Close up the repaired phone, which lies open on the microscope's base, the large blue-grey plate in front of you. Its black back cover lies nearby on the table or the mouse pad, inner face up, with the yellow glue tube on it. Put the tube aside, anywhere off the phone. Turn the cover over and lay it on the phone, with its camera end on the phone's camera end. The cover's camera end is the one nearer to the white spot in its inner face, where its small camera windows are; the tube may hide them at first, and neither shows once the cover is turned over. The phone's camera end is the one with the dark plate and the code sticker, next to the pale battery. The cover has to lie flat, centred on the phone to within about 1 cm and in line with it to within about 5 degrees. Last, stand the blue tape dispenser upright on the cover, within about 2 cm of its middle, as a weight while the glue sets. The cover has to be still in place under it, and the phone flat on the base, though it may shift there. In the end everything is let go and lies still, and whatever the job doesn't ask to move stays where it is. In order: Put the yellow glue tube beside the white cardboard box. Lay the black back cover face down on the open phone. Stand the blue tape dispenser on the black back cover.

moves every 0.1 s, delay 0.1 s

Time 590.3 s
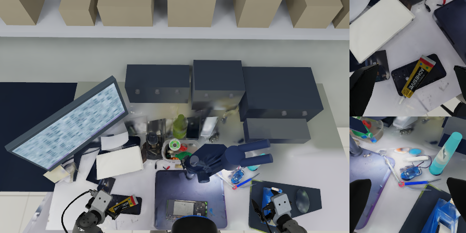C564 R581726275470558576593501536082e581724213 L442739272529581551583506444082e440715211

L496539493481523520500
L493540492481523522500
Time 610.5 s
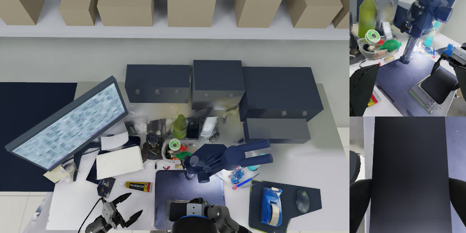C564 R516771262439579503507501600077e574735230 L465734270580509559558469425082e438704208

hold
R500504505
R501508509
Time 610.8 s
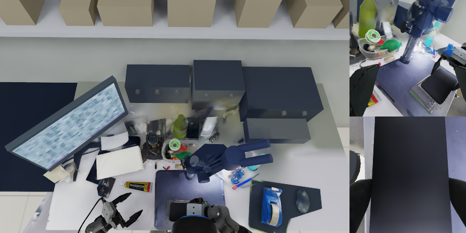C564 R516771262439579503506501600077e574735230 L465734270580509559559469425082e438704208

R501512508
R501513505
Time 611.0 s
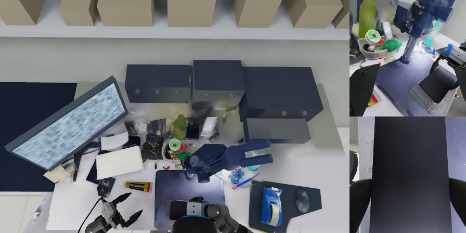C564 R517773264440580503506500600077e574735230 L465734270580509559559469425082e438704208

R500509502
R500505501
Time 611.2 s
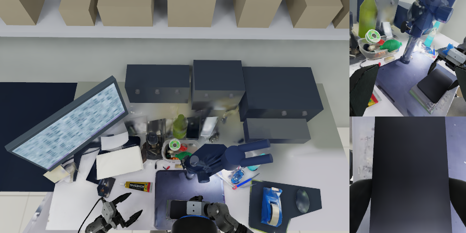C564 R517775265440580504506500600077e573735231 L465734270580509559559469425082e438704208

R499502500499501501514
R499501499498501501506
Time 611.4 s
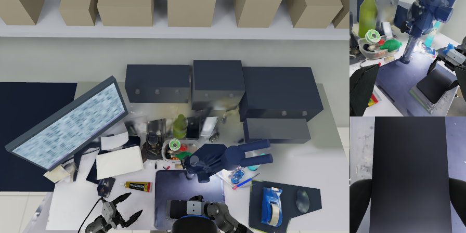C564 R517775265440580504506500600077e573735230 L465734270580509559559469425082e438704208

R500501499498501501505
hold
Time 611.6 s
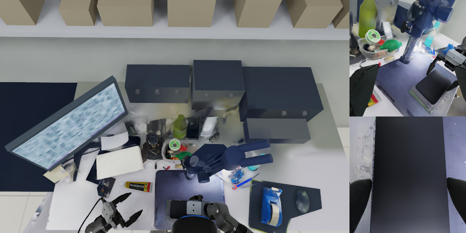C564 R517775265439579504506500600080e573735230 L465734270580509559559469425082e438704208

hold
hold
